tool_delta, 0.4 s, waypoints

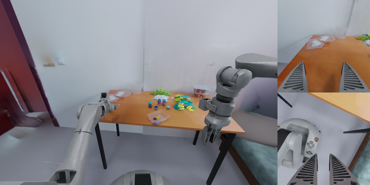R 345 461 401, 0 100 1, 95 0 30, 38. L -216 467 746, -2 47 88, 100 1 2, 119. Base. Camera 584, 0 43 90, 100 0 0

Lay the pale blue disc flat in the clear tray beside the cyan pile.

R500500500500500500499 L500500500500500500499 B521498508
